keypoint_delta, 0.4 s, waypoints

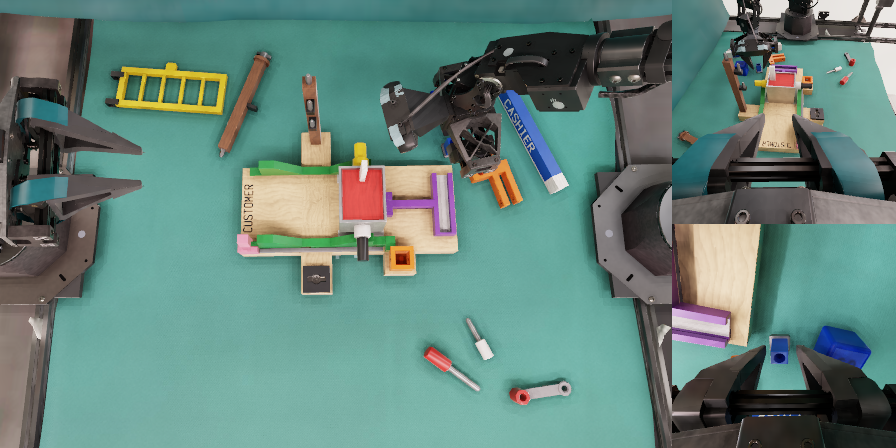R 175 648 269, 1 100 0, -22 0 98, 29. L -206 424 152, 93 35 7, 8 -1 -100, 28. Camera 673, 0 98 22, 100 0 0

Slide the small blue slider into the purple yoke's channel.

R501501499500501503502501494 L500500500500500496500500504
